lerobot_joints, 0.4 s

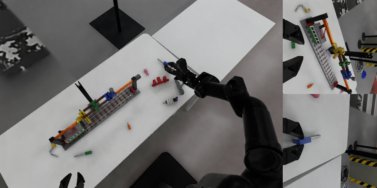R joints 138 -124 -87 -50 -93 -21 -3, 586 -568 33, 86 -17 -48, -14 -99 10, 12. L joints -3 110 -38 -140 84 -3 9, 406 228 270, 67 -49 -56, -59 -80 0, 25. Camera 242 6 1053, 28 -27 -92, -69 -72 0
{"right_j1.pos": 138.2, "right_j2.pos": -123.9, "right_j3.pos": -86.7, "right_j4.pos": -50.2, "right_j5.pos": -92.7, "right_j6.pos": -21.2, "right_j7.pos": -2.9, "right_grip.pos": 14, "left_j1.pos": -2.9, "left_j2.pos": 109.7, "left_j3.pos": -38.2, "left_j4.pos": -139.8, "left_j5.pos": 84.3, "left_j6.pos": -3.1, "left_j7.pos": 8.6, "left_grip.pos": 29}

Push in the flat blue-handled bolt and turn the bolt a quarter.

{"right_j1.pos": 135.7, "right_j2.pos": -116.0, "right_j3.pos": -86.5, "right_j4.pos": -62.7, "right_j5.pos": -90.5, "right_j6.pos": -19.5, "right_j7.pos": -8.1, "right_grip.pos": 0, "left_j1.pos": -2.9, "left_j2.pos": 109.7, "left_j3.pos": -38.2, "left_j4.pos": -139.8, "left_j5.pos": 84.3, "left_j6.pos": -3.1, "left_j7.pos": 8.6, "left_grip.pos": 31}
